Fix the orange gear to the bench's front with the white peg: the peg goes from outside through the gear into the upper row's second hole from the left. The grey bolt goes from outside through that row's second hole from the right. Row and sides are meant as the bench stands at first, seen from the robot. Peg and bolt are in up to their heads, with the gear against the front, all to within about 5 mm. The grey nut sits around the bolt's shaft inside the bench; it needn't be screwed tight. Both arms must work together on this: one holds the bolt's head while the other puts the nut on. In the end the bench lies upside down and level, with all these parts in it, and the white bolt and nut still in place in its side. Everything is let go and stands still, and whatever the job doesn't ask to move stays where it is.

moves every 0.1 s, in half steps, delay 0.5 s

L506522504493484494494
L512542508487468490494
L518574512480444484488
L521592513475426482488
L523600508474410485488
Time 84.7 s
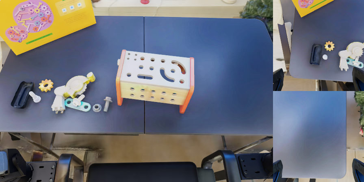C562 R623594335500588547600499502098 L400594330497589546600500506098

L521602504476400490488
L520600496482396499488
L518596490487394505488
L515592485495394513488
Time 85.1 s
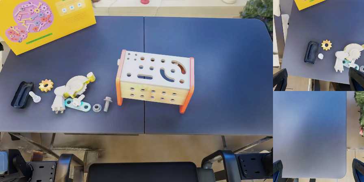C562 R623594335500588547600499502098 L403602332497592539598495520085

L512588482501396519488
L506586478508400525488
L502584478512406528488
L492576480513422527488
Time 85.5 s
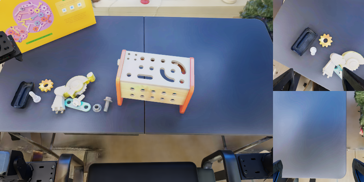C562 R623594335500588547600499502098 L410619332489597522580496560066

L482570484514436524491
L476552490512458519500
L475540493508474514500
L481522497505486511500
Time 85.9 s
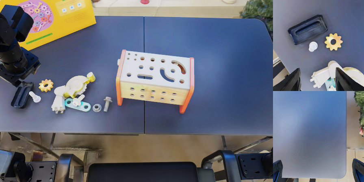C562 R623594335500588547600499502098 L415637329473596508541504591045

L485510495501492508500
L488504496501496508500
L490504498499498507500
L490504498499498507500
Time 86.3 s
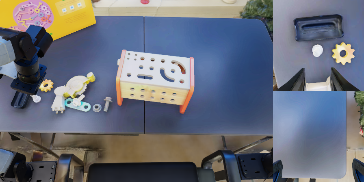C562 R623594335500588547600499502098 L413647327464593506516500599037

L490504498499498507500
L492502497
L495502498
hold
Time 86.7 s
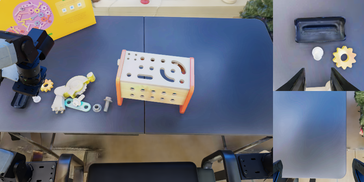C562 R623594335500588547600499502098 L413648327463593505514500599037

hold
hold
hold
L497512499
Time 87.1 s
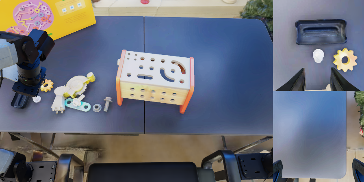C562 R623594335500588547600499502098 L412648327460592505513500599037

L496524500
L494534500
L491534499
L489526500
L487520501
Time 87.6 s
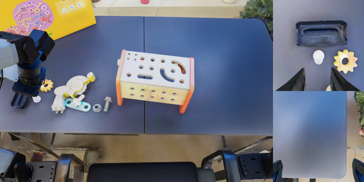C562 R623594335500588547600499502098 L411649327460591505513500599037

L490516502
L489516500
L491510499
L489510500
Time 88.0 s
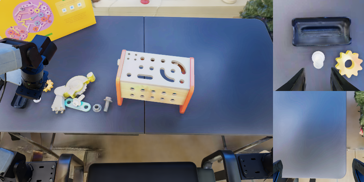C562 R623594335500588547600499502098 L411654327460591505512500599037

L490512502
L490510502
L492506501
L494504500
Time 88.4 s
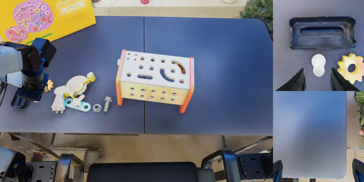C562 R623594335500588547600499502098 L410657327460591505512500599037

L494504500
L494502500
L494500502
L496500502
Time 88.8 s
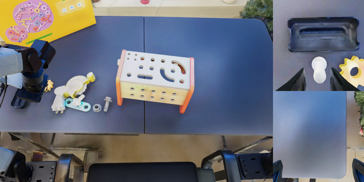C562 R623594335500588547600499502098 L409659327460591505512500599037

L497500503
hold
hold
hold
